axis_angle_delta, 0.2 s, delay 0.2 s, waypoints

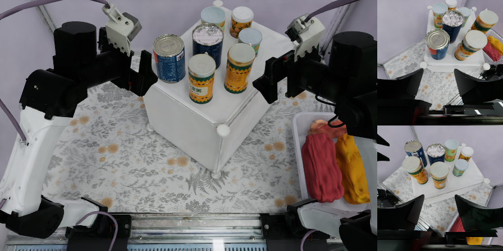R 255 -173 442, 76 54 -36, 58 -82 -1, 86. L 290 135 423, 72 -55 -43, -61 -79 0, 86. Camera -178 4 945, 51 2 -86, 1 -100 -2

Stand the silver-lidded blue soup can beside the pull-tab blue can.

right position: 0.1 0.0 0.0; rotation: -0.05 -0.51 -0.86 0.5; gripper: 8.6
left position: 0.1 -0.2 0.1; rotation: -0.59 -0.78 0.21 0.7
